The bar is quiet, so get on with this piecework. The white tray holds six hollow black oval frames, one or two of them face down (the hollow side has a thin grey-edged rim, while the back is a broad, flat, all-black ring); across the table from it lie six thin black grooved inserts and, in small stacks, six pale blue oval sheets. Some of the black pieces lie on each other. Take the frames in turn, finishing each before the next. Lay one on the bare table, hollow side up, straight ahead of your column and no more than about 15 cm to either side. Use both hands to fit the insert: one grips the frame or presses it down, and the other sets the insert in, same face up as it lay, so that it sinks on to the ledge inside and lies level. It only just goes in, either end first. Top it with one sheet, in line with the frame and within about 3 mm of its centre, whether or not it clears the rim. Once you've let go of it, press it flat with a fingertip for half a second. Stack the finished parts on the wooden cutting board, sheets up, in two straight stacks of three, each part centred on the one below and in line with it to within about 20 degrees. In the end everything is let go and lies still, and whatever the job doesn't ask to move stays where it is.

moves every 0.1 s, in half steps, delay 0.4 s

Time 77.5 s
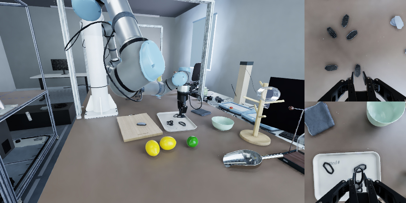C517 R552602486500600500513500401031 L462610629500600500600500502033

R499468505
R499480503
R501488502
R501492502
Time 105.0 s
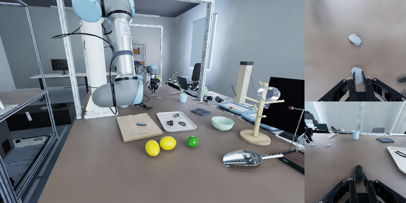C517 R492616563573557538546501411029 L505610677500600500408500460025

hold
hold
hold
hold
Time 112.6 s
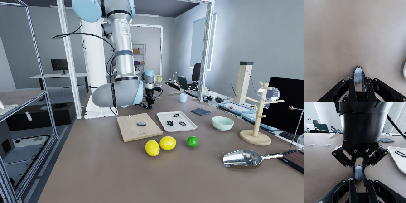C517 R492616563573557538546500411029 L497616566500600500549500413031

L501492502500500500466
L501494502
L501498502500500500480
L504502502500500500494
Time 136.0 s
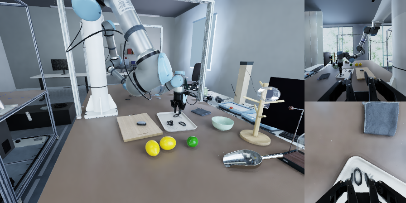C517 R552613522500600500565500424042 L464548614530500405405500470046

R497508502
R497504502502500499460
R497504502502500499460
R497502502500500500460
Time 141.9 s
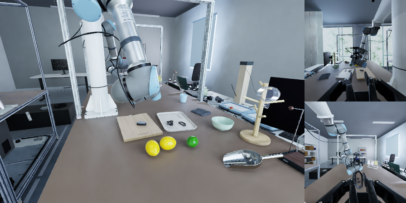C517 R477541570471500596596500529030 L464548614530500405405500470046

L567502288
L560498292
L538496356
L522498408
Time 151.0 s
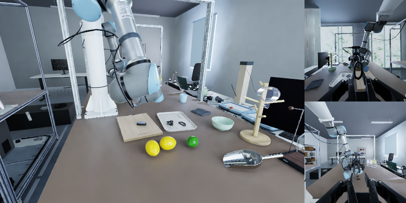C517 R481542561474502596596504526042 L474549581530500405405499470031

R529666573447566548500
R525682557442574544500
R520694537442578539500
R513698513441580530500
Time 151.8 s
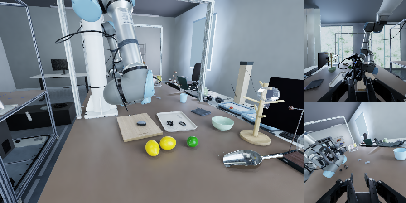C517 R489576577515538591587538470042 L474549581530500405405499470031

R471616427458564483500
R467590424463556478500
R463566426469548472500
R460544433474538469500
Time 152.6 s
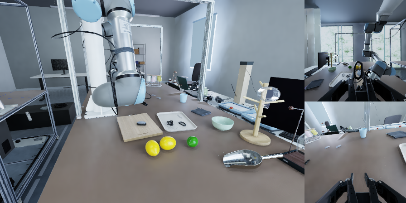C517 R485608565557564552555516418042 L474549581530500405405499470031

R481500488496506489500
R487498494496502493500
R492500498
R494500501
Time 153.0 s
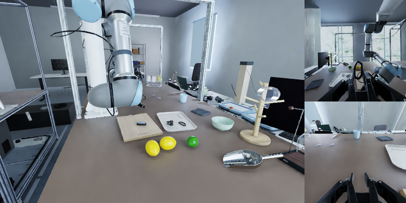C517 R482611558570560540547504412042 L474549581530500405405499470031

R496500500
R497500502
hold
hold
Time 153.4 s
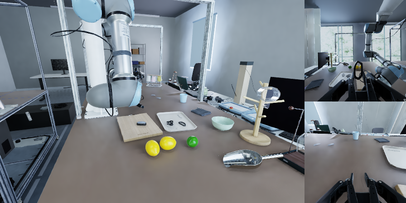C517 R480611557573558538546500411042 L474549581530500405405499470031

L503502498501500502490
L508508490501498506490
L519518482505498513490
L531530470509494523490
L543542458514492531490
L553556445516488539490
L563568437520484549490
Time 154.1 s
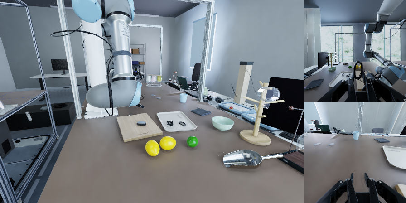C517 R479611557573558538546500411042 L475549580530500405405498470031

L570582430523482554490
L574594426525478562490
L578604424528474567490
L577612426531468572490
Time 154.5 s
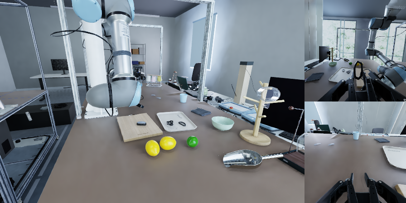C517 R479611557573558538546500411042 L479554576533508406406489467031

L575620430533464576490
L571626435534460577490
L564628443535456579490
L555628451538452580490
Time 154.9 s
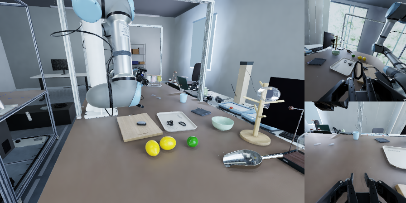C517 R479611557573558538546500411042 L488564567536527411415471457031

L545626462540448579490
L535622472540444576490
L522616482543442572490
L512608493544440570490
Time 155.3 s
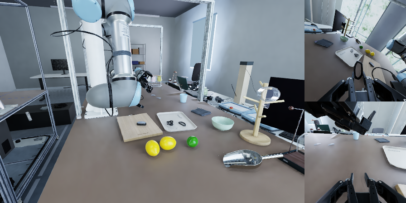C517 R479611557573558538546500411042 L497579559537551422435454439031

L501598502544438567490
L490586511544438562490
L481574518544440558490
L475560524545442552490
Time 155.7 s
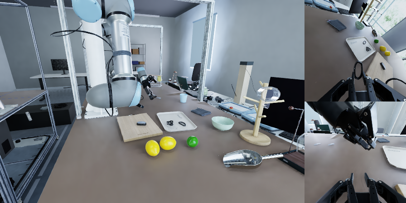C517 R480611557573558538546500411042 L502596555531576443472451418031

L469548530544444546490
L466538532542446543490
L464528533540450537490
L463518531535456532490
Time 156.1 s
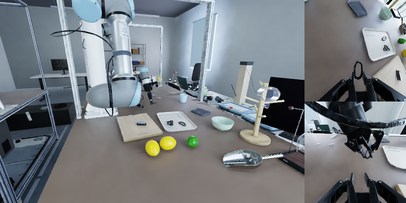C517 R480611557573558538546500411042 L501606556521592466505464407031

L466510529532462527490
L469506526527468521490
L475502520524474516490
L480500514516480511490
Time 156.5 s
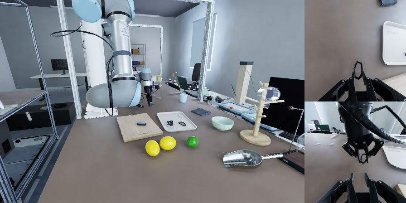C517 R480611557573558538546500411042 L497611559511598483528481406031

L489500509511488507490
L494498506507492503490
L497500502
hold
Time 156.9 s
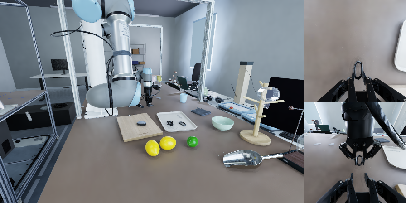C517 R480611557573558538546500411042 L493612563502600497543497410031

hold
hold
hold
hold
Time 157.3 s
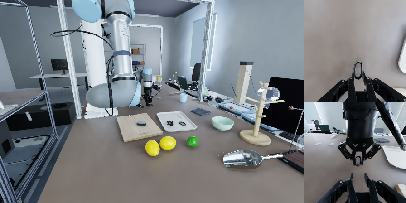C517 R480611557573558538546500411042 L492612563500600500546500411031

L500510500500502500490
L499522498500504500490
L499534498500506500490
L499536498500506500490
L499532498
L500526500
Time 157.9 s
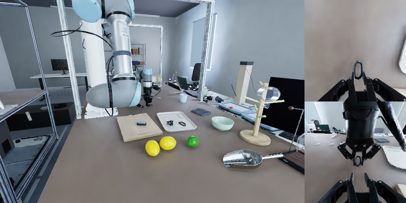C517 R480611557573558538546500411042 L492612563500600500547500411031

L500520500
L500514500
L500510500
L500506500
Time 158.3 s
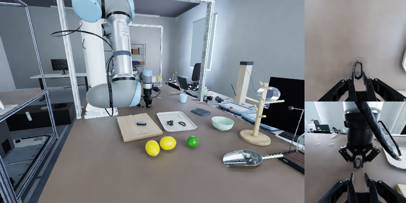C517 R480611557573558538546500411042 L492616563500600500545500411031

L500504500500502500514
L500502500500500500511
L500500500500500500511
L500500500500500500511
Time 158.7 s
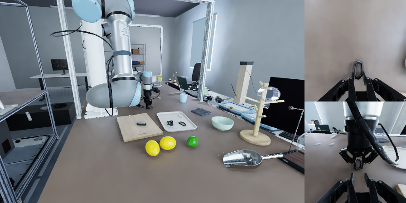C517 R480611557573558538546500411042 L492618563500600500544500410031

L499488503500500500506
L498476504
L495464508
L494456510
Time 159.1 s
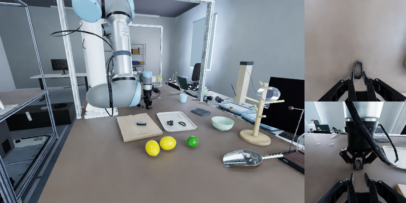C517 R480611557573558538546500411042 L492618563500600500544500410042

L494454513
L496456514
L495456512
L495456512
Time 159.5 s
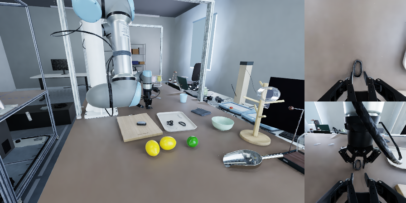C517 R480611557573558538546500411042 L491615563501600500544500410040

L495454512
L495452515
L495452515
L496456514
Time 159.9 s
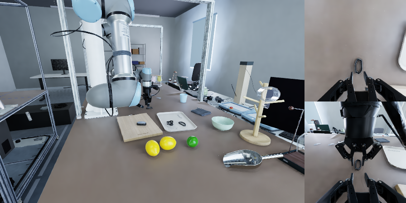C517 R480611557573558538546500411042 L491610564501600500544500410040

L497468511
L498480508
L500488507
L501494506
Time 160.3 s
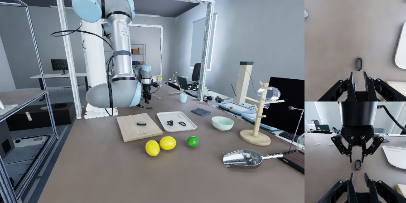C517 R480611557573558538546500411042 L490604565501600500544500410040

L501498506
L500500504
hold
hold
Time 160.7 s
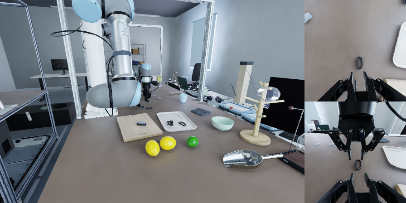C517 R480611557573558538546500411042 L490602565501600500544500410040

L493508509
L474524534498504501500
L445546572498510501500
L407566618498516501500
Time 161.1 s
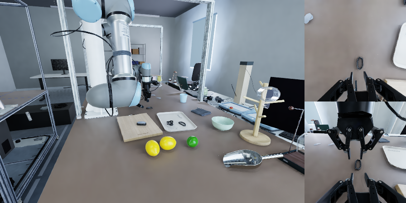C517 R480611557573558538546500411042 L490601566500600501544500410040

L371578663500524500500
L337578699500528500500
L365558664500524500500
L349544678500524500500
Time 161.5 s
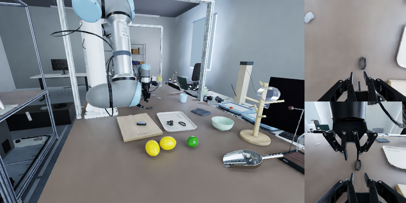C517 R480611557573558538546500411042 L486605572500600500542500409040

L337524687500526500500
L323506703500528500500
L357498659500524500500
L361482654500524500500
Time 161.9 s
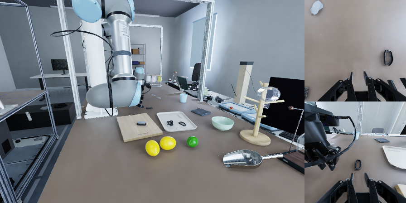C517 R480611557573558538546500411042 L469614594500600500533500406040

L373470638500522500500
L383462625499520498500
L407464597499516498500
L436474564497512499500
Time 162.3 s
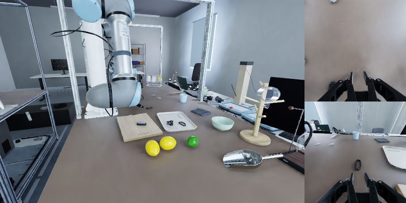C517 R480611557573558538546500411042 L450615616500600501523501403040

L463482536498508501500
L480492517
L490496506
L496498500
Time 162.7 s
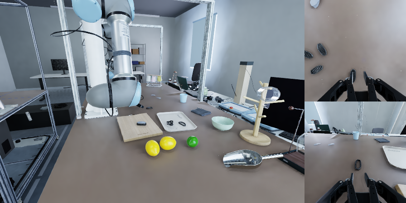C517 R480611557573558538546500411042 L438611629500600501516500401040

hold
hold
hold
hold
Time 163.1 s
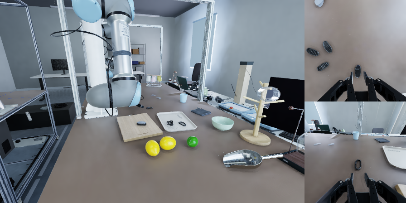C517 R480611557573558538546500411042 L435610633500600500513500401040

R510500506 L502512499500500500493
R521502511 L503524498500500500493
R531504517 L504536500502498499493
R539506519500502500500 L505544501
R539508519 L505544501
R542508519 L504534502
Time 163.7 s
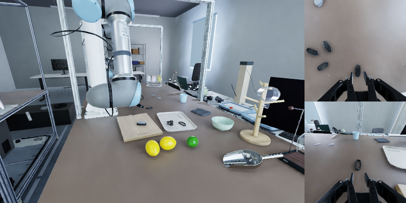C517 R480611558573558538546500411042 L435610632500600500513500401040

R542508519 L503526501
R544508520 L500518500
R544508520 L500514500
R542506519 L500510500
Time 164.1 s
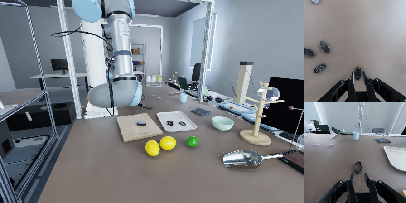C517 R484611560573558538546501411042 L435614632500600500514500401033

R531516514 L500508500
R522526510 L500508500
R512526505 L500506500
R508524502 L500504500
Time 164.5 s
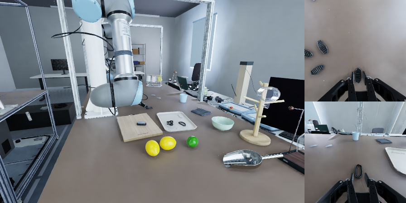C517 R489612562573558537545501411042 L436617632500600500514500401033

R504516500500502500460 L500502500500500500466
R504510500500502500460 L500502500500500500466
R503506501500502500460 L500500500500500500466
R503504501
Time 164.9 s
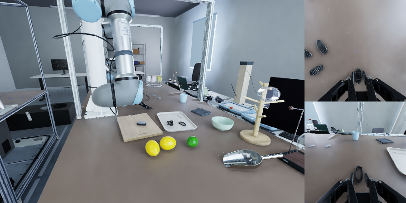C517 R491614564573558537545501411042 L436618632500600500514500401033

R500500500500500500472 L500500500500500500478
R500500500500500500472 L500500500500500500478
R500500500500500500472 L500502500500500500478
hold
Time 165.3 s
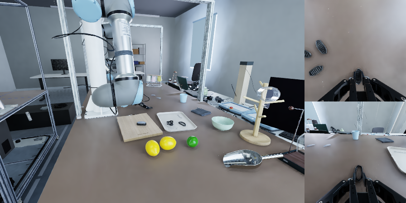C517 R492615564573558537545501411029 L436618632500600500514500401021

hold
R501502497 L498500501
hold
R501504497
R500504496
R500504496 L498490504
R500504496 L498482504
R500504496 L500472507
R500504496 L503464512
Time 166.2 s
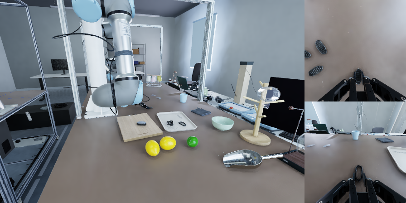C517 R492615564573557537545501410029 L436618632501600500514500401021

R500504496 L507458517
R500504496 L508456521
R500504496 L509454523
R500504496 L509456523
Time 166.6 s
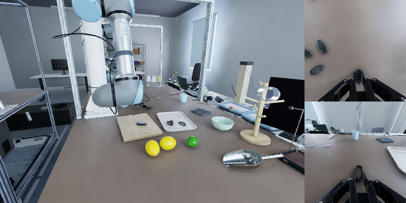C517 R492615564573557537544501410029 L436616632500600500514500401021

R500504496 L509458523
R500504496 L507468517
R500504496 L506470515
R500504496 L506472515
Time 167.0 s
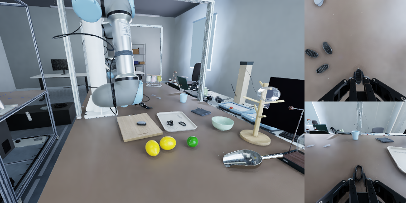C517 R492615564573557537544501410029 L436612634500600500514500401021

R500504496 L505474513
R500504496 L505474513
R500504496 L505476513
R500504496 L505476513
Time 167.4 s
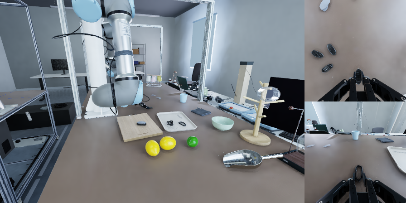C517 R492615564573557537544501410029 L437607636500600500514500401021

R500504496 L504478511
R500504496 L504480511
R500504496 L503482510
R500504496 L503482510
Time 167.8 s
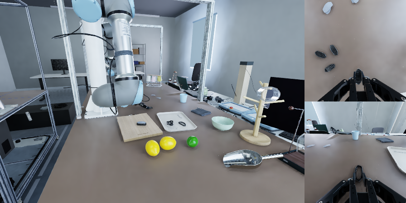C517 R492615564573557537544501410029 L438605638500600500514500401021

R500504496 L503484510
R500504496 L502484508
R500504496 L502486508
R500504496 L502488508
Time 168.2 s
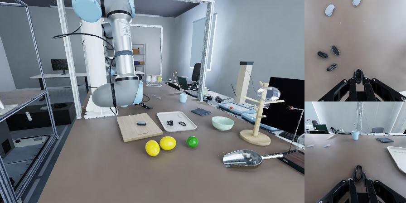C517 R492615564573557537544501410029 L438603639500600500514500401021

R500504496 L501488506
R500504496 L501488506
R500504496 L501488506
R500504496 L501488506
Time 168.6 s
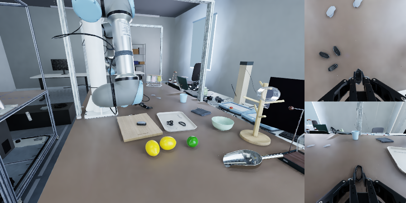C517 R492615564573557537544501410029 L439602639500600500514500401021

R500504496 L501490506
R500504496 L501490506
R500504496 L501490506
R500504496 L501488506
